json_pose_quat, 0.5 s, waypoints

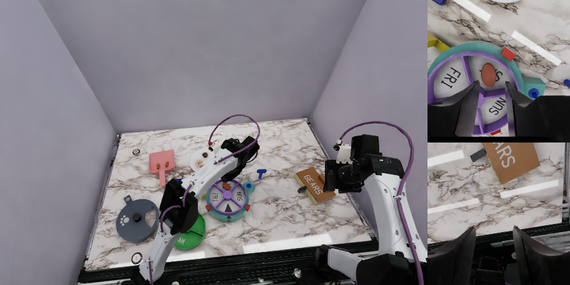R 218 -371 208, 42 -8 -91, -17 -98 1, 48. L 356 -6 126, 44 25 -86, 54 -84 3, 32. Camera -100 73 882, 65 -4 -76, -9 -100 -2
{"right": {"position": [0.218, -0.371, 0.208], "rotation": [0.022, 0.973, -0.084, 0.216], "gripper": 0.048}, "left": {"position": [0.356, -0.006, 0.126], "rotation": [0.059, -0.925, -0.276, -0.256], "gripper": 0.032}}

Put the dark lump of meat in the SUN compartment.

{"right": {"gripper": 0.049}, "left": {"position": [0.502, 0.052, 0.123], "rotation": [-0.006, -0.952, 0.041, -0.305]}}
